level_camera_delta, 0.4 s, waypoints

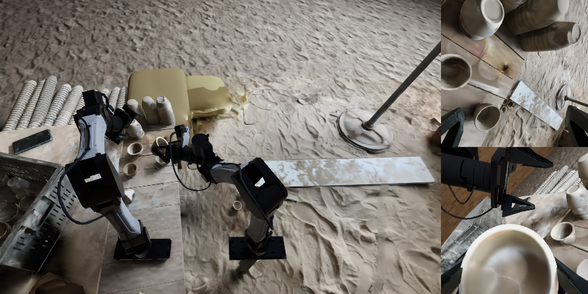R -207 718 496, -95 7 31, 28 65 71, 67. L -345 731 610, 27 78 57, 56 -60 57, 97. Camera 1427, 2 82 57, 100 -2 0

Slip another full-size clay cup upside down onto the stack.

R498463578482532540497 L545444453475488441501
